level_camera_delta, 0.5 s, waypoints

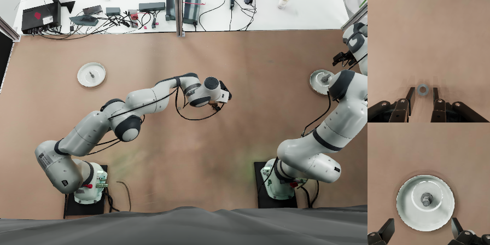R 913 1125 744, 0 100 0, 100 0 3, 87. L 177 1286 553, 14 99 8, 51 0 -86, 30. Camera 1309, 0 95 33, 100 1 0

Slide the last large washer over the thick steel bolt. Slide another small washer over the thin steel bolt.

R500500500499500500500 L505509507501500499501
